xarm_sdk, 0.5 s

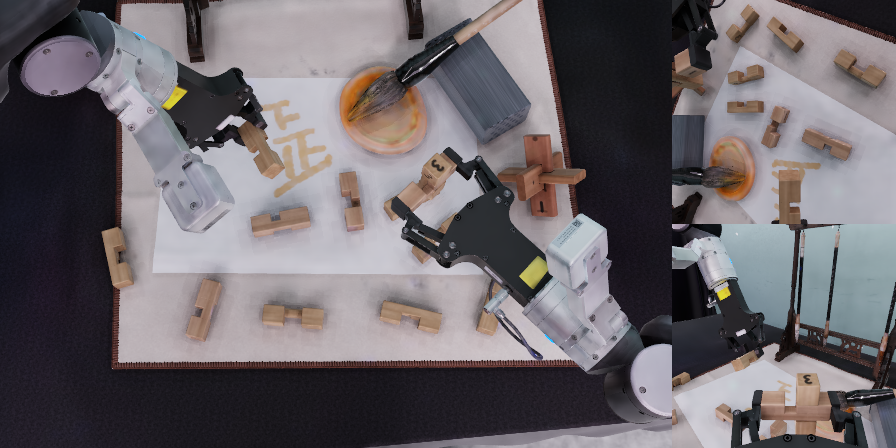R 409 -84 142, 73 68 1, 68 -73 1, 61. L 495 92 105, 7 -47 -88, -46 76 -45, 18. Camera 143 -5 860, 31 1 -95, -3 -100 -2
right.set_servo_cartesian([408.7, -84.2, 141.9, 43.5, -89.6, 179.4])
right.set_gripper_position(734)
left.set_servo_cartesian([495.4, 92.1, 105.1, -152.9, -9.6, -153.6])
left.set_gripper_position(213)

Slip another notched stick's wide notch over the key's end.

right.set_servo_cartesian([409.2, -77.5, 142.0, 50.1, -89.6, 172.8])
right.set_gripper_position(233)
left.set_servo_cartesian([465.8, 67.2, 150.0, -115.1, -8.6, -152.0])
left.set_gripper_position(0)
